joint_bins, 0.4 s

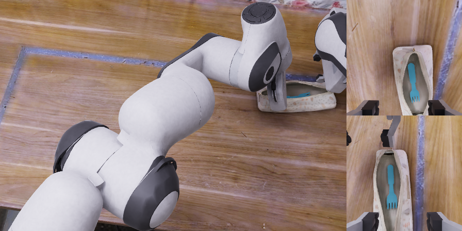R joints -36 62 43 -71 -24 117 -49, 735 -321 111, -3 27 -96, 99 10 0, 53. L joints -28 63 -8 -56 -13 130 -72, 673 -224 110, 2 -35 -94, 100 6 0, 52. Camera 23 -36 1112, 46 6 -88, 13 -99 0

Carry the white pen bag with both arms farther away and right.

128 128 128 128 128 128 128 176 128 128 128 128 128 128 128 173
